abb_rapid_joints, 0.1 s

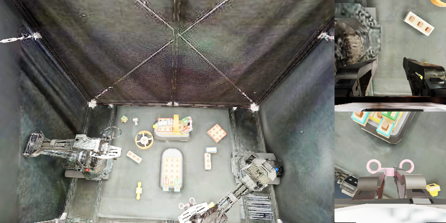R joints 40 20 -5 -22 79 -70, -223 -87 140, 31 17 -94, 44 -90 -2, 13. L joints 1 -44 43 0 90 -90, -2 335 200, 0 0 -100, 0 -100 0, 45. Camera -219 19 1228, 44 2 -90, 3 -100 0
T_ROB_R: MoveAbsJ [40.4,20.1,-4.8,-21.6,79.2,-70.5], vmax, fine, tool0;
T_ROB_R: g_MoveTo 12.9;
T_ROB_L: MoveAbsJ [1.1,-43.8,42.9,-0.2,90.4,-90.2], vmax, fine, tool0;
T_ROB_L: g_MoveTo 45.0;

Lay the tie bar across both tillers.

T_ROB_R: MoveAbsJ [36.7,23.1,-12.1,-20.8,83.2,-67.9], vmax, fine, tool0;
T_ROB_R: g_MoveTo 0.0;
T_ROB_L: g_MoveTo 45.6;
